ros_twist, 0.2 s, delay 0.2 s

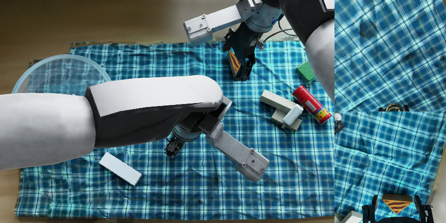R 552 -132 34, -9 22 -97, 98 19 -5, 69. L 390 -2 16, 10 14 -99, -81 59 0, 41. Camera 146 -8 865, 34 3 -94, -6 -100 -5

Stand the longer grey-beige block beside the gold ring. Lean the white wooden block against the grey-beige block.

right_twist: {linear: {x: -0.070, y: -0.073, z: 0.068}, angular: {x: -0.16, y: -0.02, z: -0.53}}
right_gripper: {position: 0.061}
left_twist: {linear: {x: -0.001, y: 0.001, z: 0.128}, angular: {x: 0.00, y: 0.00, z: 0.00}}
left_gripper: {position: 0.041}
